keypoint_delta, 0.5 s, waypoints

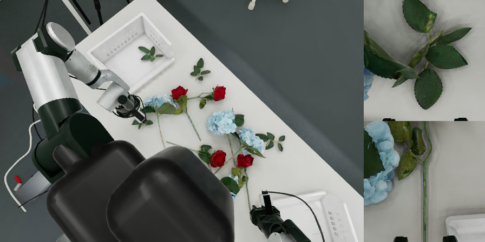R 332 917 -211, -3 95 30, 99 -1 13, 27. L -246 955 237, 3 100 0, -66 2 -75, 44. Camera 1056, 0 98 18, 100 0 0

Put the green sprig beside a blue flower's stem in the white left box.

R500500500504500500495500499 L495556504493499504492502493
